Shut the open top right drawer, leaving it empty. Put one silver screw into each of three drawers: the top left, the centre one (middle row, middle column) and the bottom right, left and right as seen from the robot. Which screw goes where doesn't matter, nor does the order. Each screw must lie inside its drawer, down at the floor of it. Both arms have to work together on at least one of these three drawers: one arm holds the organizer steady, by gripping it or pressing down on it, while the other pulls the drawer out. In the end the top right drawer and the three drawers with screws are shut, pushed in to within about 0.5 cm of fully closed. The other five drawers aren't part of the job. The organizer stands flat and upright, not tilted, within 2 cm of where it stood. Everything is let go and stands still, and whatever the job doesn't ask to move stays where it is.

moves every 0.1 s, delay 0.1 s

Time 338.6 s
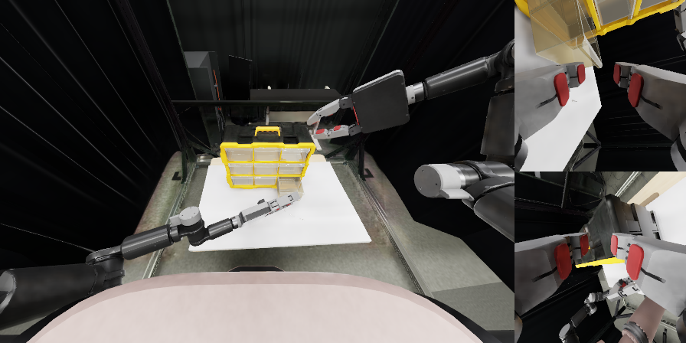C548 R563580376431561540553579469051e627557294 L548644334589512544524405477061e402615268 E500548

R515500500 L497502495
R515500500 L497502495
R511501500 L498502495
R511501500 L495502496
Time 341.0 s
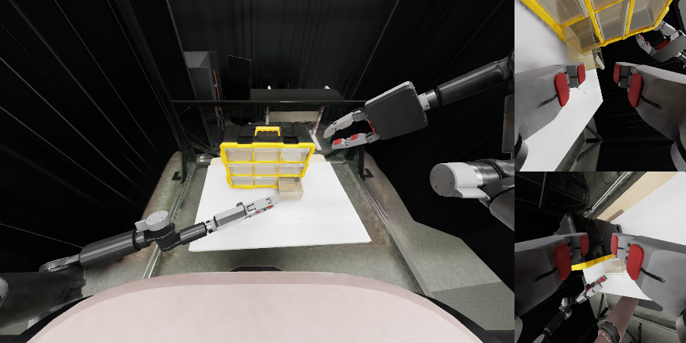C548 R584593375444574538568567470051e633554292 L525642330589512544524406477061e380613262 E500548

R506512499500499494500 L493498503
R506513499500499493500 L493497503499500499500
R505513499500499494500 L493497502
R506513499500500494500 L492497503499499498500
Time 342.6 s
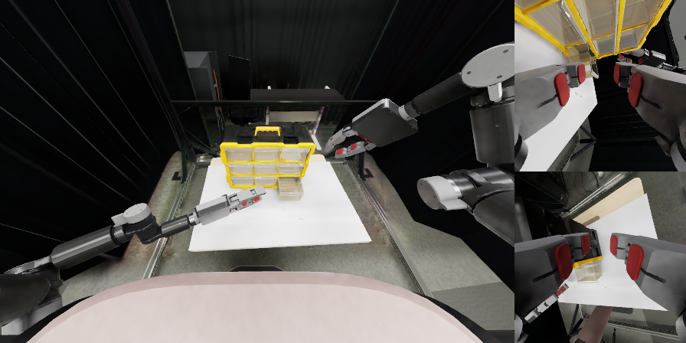C548 R592608374467586539586544475045e631560293 L510633336589508545519404480061e369607260 E500548

R505509501501500495500 L488495504
R505508501502499495500 L488494504e491492502
R505508501502499495500 L487494504e491491503
R504508501501500495500 L487495505499500499500
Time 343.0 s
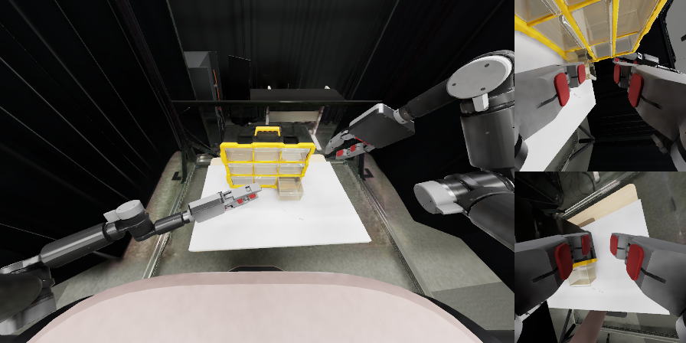C548 R594612375473587540589538477045e631562293 L505630337589507545517404480061e365605260 E500548

R502506500500500497500 L492498503
R502505501501499497500 L492497504
R503507502503500496500 L490495503
R502508502503500495500 L488495504
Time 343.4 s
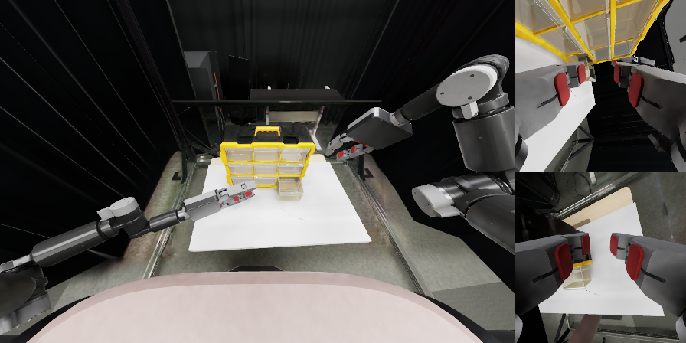C548 R596614375478588542591533477045e630564293 L501628339589507544517403480061e363602259 E500548

R502508502502499495500 L487495504
R502508502502499495500 L487494504
R502508502503500495500 L488494504
R502508502503500496500 L488495504
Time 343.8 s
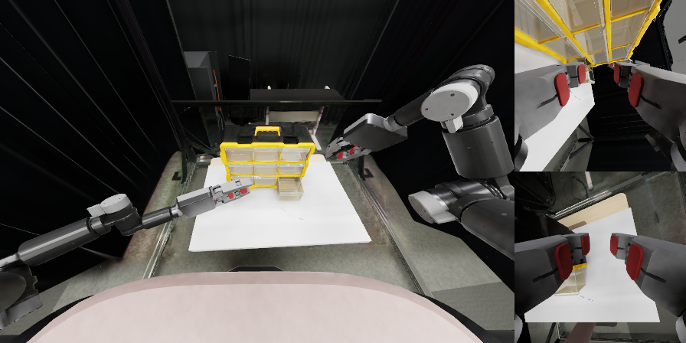C548 R597618376486588546594526479046e630568292 L496625340589507544517403480061e359599259 E500548

R502506501 L492497503
R500506502502499498495 L492497503501500501500
R498507503503499497495 L490495503
R498509503503500498500 L488494504
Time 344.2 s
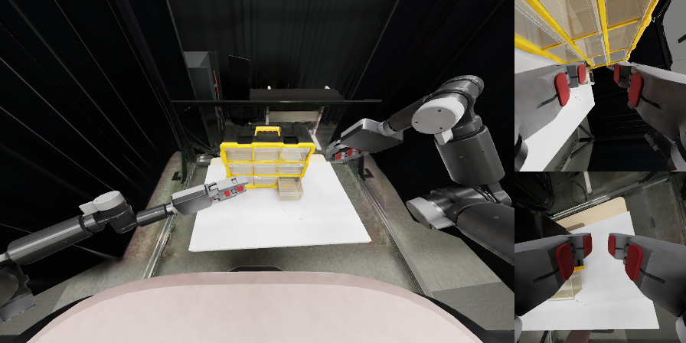C548 R597620377488587548595524481039e630572292 L493623341589507544518404479061e357596259 E500548

R498509503504500498500 L487494504
R499509502504499498500 L487494504501500501500
R498509502503499498500 L488494504
R499509503503500497500 L488494504
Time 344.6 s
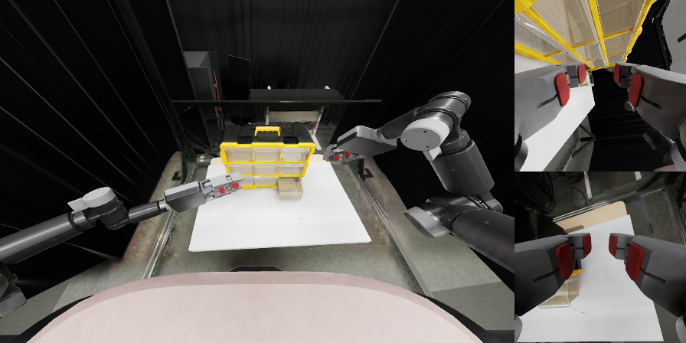C548 R597623378490584553596522483040e631577290 L487620343589507544518404478061e354593258 E500548

R498506502503500498500 L492497503
R497509501503499500500 L493497503500500501500
R496512503505499500500 L492496502
R497515503506500500500 L491495503501500501500
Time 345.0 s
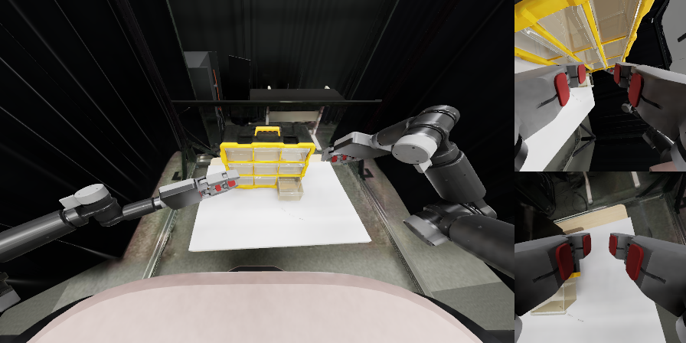C548 R596626380492581557597521484040e631582288 L484618344589508544519404478061e352590258 E500548

R496515502505500501500 L491495503
R497513501504500500500 L492496503500500501500
R498513501504500500500 L496499502
R499515502505500501500
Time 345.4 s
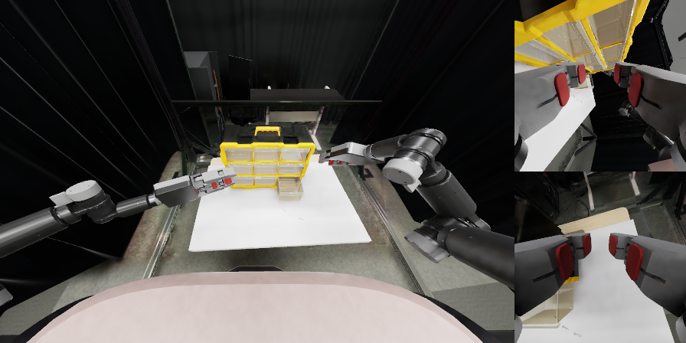C548 R594632381491576564596523486040e633592281 L481616345589508544520405477061e350587258 E500548

R501516502506500502500
R501516501505500502500
R501512499503500501500
R503511500504500500500
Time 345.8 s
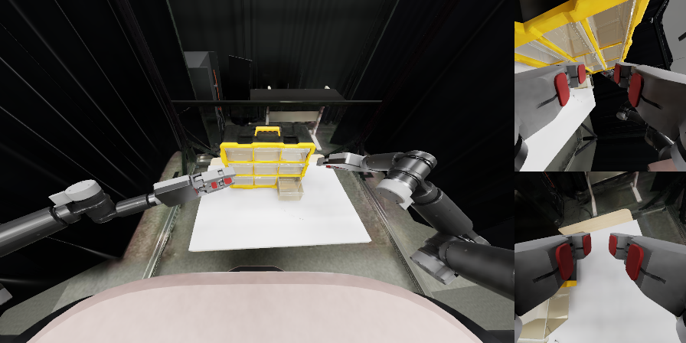C548 R594637382489571569596526488040e635599274 L481616345589508544520405477061e350587258 E500548

R505513501505500500500
R506516499505500500500
R506515500506500500500
R504510499503500500500
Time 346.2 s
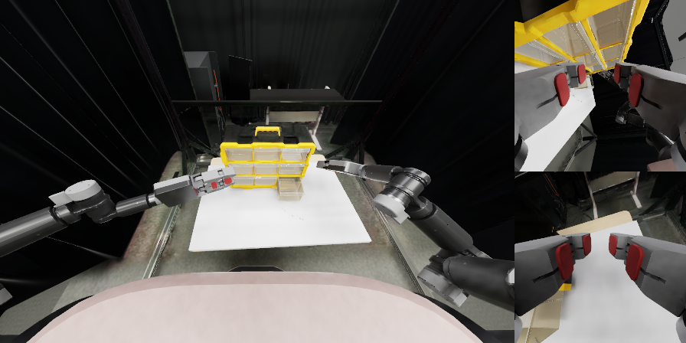C548 R596642383489565575596527490040e637605266 L481616345589508544520405477061e350587258 E500548

R506510498503500500495
R508509500506499499495
R510514497506499498500
R509513497505500499500
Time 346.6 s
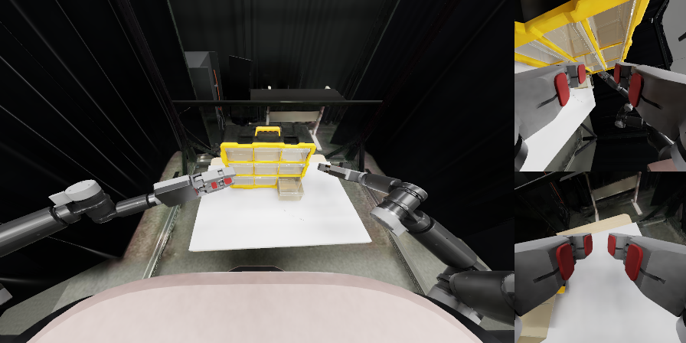C548 R598645383488559580596528493034e638610256 L481616345589508544520405477061e350587258 E500548

R510513496505499498500
R511511496507498497500
R511512495507498497500
R510512491508497496500
